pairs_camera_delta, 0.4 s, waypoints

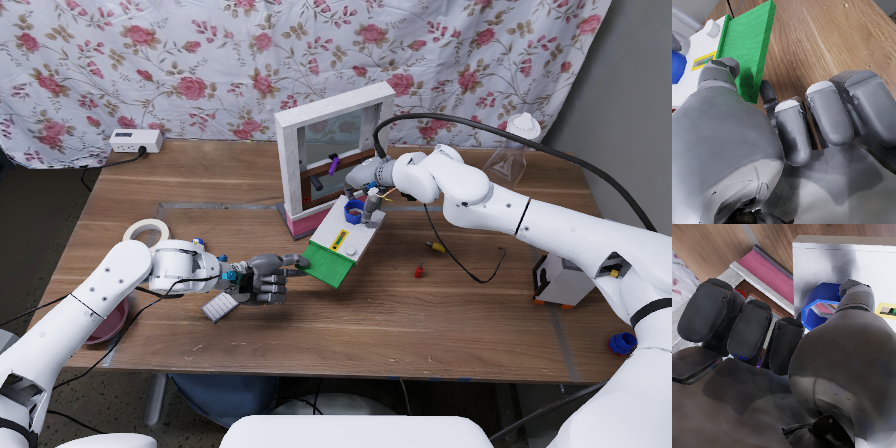R 58 -30 971, 5 63 78, 32 73 -61, 45, tips -43 -141 234, -40 -198 236, -13 -144 135, 8 -147 132, 29 -154 129. L -64 93 917, 100 0 7, -5 60 80, 28, tips -59 147 224, -59 183 225, -25 147 126, -5 153 128, 13 161 121. Camera 968, 2 -59 -81

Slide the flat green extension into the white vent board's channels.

R: position x=+0 y=+0 z=+0 rotation rx=+0.0 ry=-0.1 rz=+0.0 grip=-45 thumb thumb_x=+0 thumb_y=+0 thumb_z=+0 index index_x=+0 index_y=+0 index_z=+0 middle middle_x=+0 middle_y=+0 middle_z=+0 | L: position x=+26 y=+9 z=-5 rotation rx=+1.3 ry=+3.4 rz=-0.9 grip=+2 thumb thumb_x=+0 thumb_y=+0 thumb_z=+0 index index_x=+0 index_y=+0 index_z=+0
